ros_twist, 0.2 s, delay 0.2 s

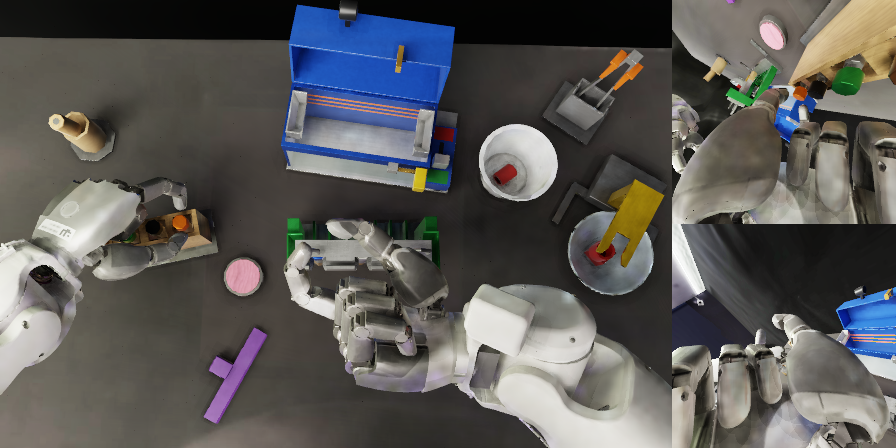R 377 30 325, 68 60 43, 65 -76 2, 21, tips -51 -72 198, -48 -99 197, -29 -70 100, -9 -76 95, 9 -85 85. L 425 211 106, 11 -56 -82, 99 9 7, 28, tips -46 78 194, -44 113 193, -23 78 97, -4 79 90, 17 85 83. Camera 302 11 866, 16 1 -99, 4 -100 -1

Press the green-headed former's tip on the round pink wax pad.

right_twist: {linear: {x: 0.000, y: 0.000, z: 0.000}, angular: {x: 0.00, y: 0.00, z: 0.00}}
right_gripper: {position: 0.023}
right_thumb: {thumb_x: 0.000, thumb_y: 0.000, thumb_z: 0.000}
right_index: {index_x: 0.000, index_y: 0.000, index_z: 0.000}
right_middle: {middle_x: 0.000, middle_y: 0.000, middle_z: 0.000}
right_ring: {ring_x: 0.000, ring_y: 0.000, ring_z: 0.000}
right_little: {little_x: 0.000, little_y: 0.000, little_z: 0.000}
left_twist: {linear: {x: 0.002, y: 0.003, z: 0.002}, angular: {x: 0.00, y: 0.00, z: 0.00}}
left_gripper: {position: 0.030}
left_thumb: {thumb_x: 0.000, thumb_y: 0.000, thumb_z: 0.000}
left_index: {index_x: 0.000, index_y: 0.000, index_z: 0.000}
left_middle: {middle_x: 0.000, middle_y: 0.000, middle_z: 0.000}
left_ring: {ring_x: 0.000, ring_y: 0.000, ring_z: 0.000}
left_little: {little_x: 0.000, little_y: 0.000, little_z: 0.000}
